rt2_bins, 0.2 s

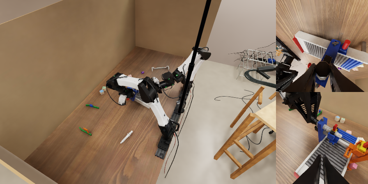R 251 0 158, 80 42 -44, 52 -84 14, 5. L 356 108 143, -24 -49 -84, 97 -6 -24, 22. Camera -65 832 1046, 31 -62 -72, -90 -44 0

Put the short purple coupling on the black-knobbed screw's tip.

0 128 128 128 128 128 128 242 127 127 130 126 126 129 255
